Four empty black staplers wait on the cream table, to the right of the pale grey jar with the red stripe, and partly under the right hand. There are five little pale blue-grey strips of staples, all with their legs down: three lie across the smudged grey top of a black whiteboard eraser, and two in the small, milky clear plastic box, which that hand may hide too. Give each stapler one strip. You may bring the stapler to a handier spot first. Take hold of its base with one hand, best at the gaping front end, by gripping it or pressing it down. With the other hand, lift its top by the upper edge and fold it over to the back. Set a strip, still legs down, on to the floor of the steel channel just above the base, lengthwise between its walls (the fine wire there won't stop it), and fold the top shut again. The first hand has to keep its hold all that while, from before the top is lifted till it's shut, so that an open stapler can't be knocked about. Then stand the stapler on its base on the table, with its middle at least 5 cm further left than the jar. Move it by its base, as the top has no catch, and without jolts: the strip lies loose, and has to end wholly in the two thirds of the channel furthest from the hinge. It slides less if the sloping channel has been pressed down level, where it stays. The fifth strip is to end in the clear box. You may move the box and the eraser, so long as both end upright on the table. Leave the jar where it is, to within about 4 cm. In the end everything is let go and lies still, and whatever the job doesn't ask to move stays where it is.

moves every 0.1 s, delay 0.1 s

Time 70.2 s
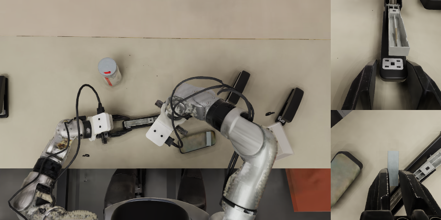C580 R505701269481594471419502558012e544633258 L481712273589543516519498402029e429678224

R480493505501523500500
R480492506501523499500
R480492506501523499500
R480491506502523500500
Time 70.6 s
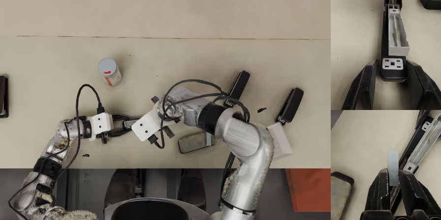C580 R498700271475595480441502581012e541630258 L481712273589543516519498402029e429678224

R480491505502523500500
R481491505501522500500e491499501
R486493504500515500500e494501501
R487493504501513501500
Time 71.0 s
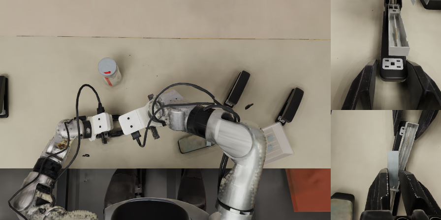C580 R493698273473596488462501593012e537629258 L481712273589543516519498402029e429678224

R487494505501512501500
R488494504501512501500
R490496505501508501500
R493499504501504501500
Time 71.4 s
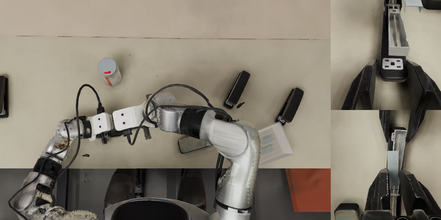C580 R490698273473596493478501598012e534629258 L481712273589543516519498402029e429678224

R494501503
R495502502500502502500
R496500502
R496498502
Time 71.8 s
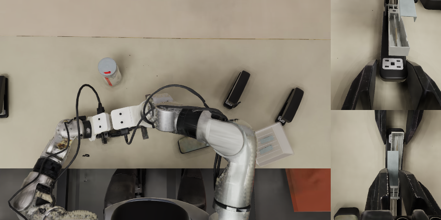C580 R489700274474596494481501598012e533630259 L481712273589543516519498402029e429678224

R496497502
R496497502
R496497502
R496496502
R497497501
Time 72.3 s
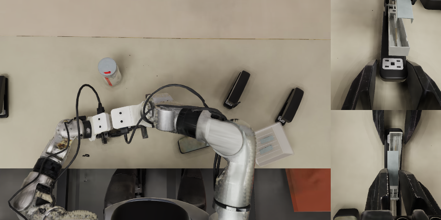C580 R488700274473596494482501598012e533631259 L481712273589543516519498402029e429678224

R498498500
R499498500
hold
hold
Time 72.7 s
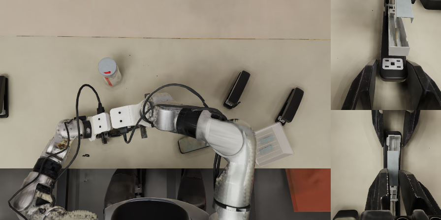C580 R488699274472596494482501598012e533631259 L481712273589543516519498402029e429678224

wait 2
R497501501
R495502501499499500500
R494504502
R495506501
R497507501
R499507501
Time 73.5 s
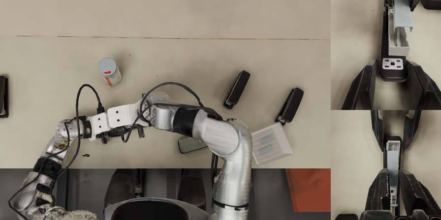C580 R486700274471596492481502598012e531632259 L481712273589543516519498402029e429678224

R501506500
R501506499
R501507499
R502507500
